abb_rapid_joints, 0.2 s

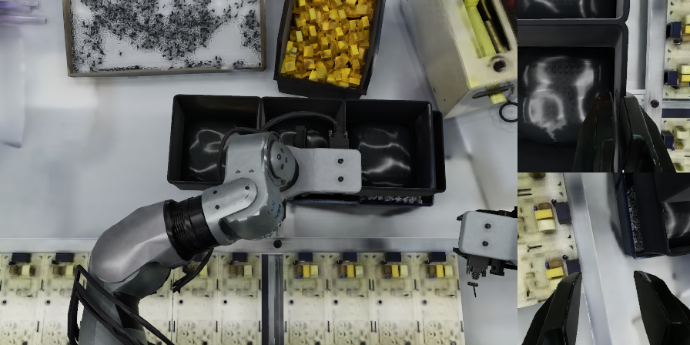R joints -53 -94 65 10 40 -16 56, 257 -253 150, 21 47 -86, 98 -16 15, 36. L joints -93 23 -57 9 -8 71 -70, 309 -39 186, 6 -37 -93, -100 0 -6, 3. Camera 147 8 886, 25 2 -97, 3 -100 -1
T_ROB_R: MoveAbsJ [-52.9,-94.4,64.6,9.6,39.9,-15.6,56.1], vmax, fine, tool0;
T_ROB_R: g_MoveTo 35.7;
T_ROB_L: MoveAbsJ [-92.7,22.8,-57.2,9.3,-7.9,71.1,-70.1], vmax, fine, tool0;
T_ROB_L: g_MoveTo 3.0;

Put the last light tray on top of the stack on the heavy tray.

T_ROB_R: MoveAbsJ [-52.9,-94.4,64.6,9.7,40.0,-15.5,56.1], vmax, fine, tool0;
T_ROB_R: g_MoveTo 36.6;
T_ROB_L: MoveAbsJ [-96.1,12.4,-57.5,23.6,-6.2,67.1,-67.1], vmax, fine, tool0;
T_ROB_L: g_MoveTo 0.0;
